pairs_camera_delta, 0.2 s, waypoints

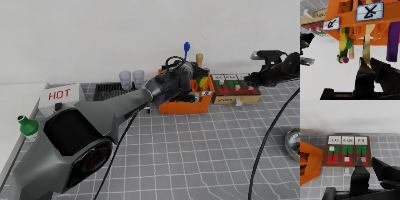R 407 -68 696, 2 11 99, 100 -2 -2, 34. L 126 -113 623, 27 -33 90, -96 -16 23, 21. Camera 589, -3 -66 -75

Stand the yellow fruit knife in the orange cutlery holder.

R: position x=+0 y=+0 z=+0 grip=-1 | L: position x=+1 y=+0 z=-1 rotation rx=+0.0 ry=+0.4 rz=+0.3 grip=+16
